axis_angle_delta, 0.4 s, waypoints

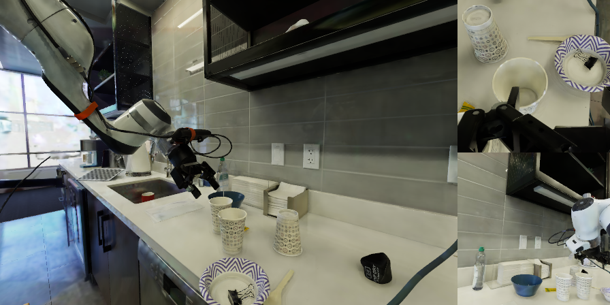R 466 -58 186, 17 -70 -70, -98 -22 -2, 83. Camera 118 -462 346, 73 68 -8, 68 -73 0

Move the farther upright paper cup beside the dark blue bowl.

position: 6.8 11.8 -6.0; rotation: -0.79 -0.29 0.54 34.5; gripper: 8.3
